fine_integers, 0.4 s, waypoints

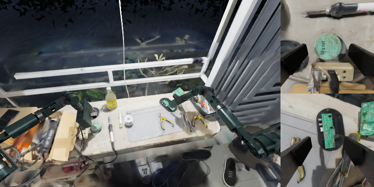R 742 -240 74, 41 25 -88, 52 -85 0, 64. L 595 306 61, 6 -25 -97, -98 -22 0, 80. Base. Camera 107 1 820, 71 0 -71, 0 -100 0
74159,-24034,7419,-28138,-7862,-7124,6405,59461,30555,6104,23124,-18523,3122,8000,0,0,0

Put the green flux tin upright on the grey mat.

74160,-24033,7420,-28120,-7870,-7110,6480,59566,30456,2480,23140,-18564,3230,7937,-4,2,3
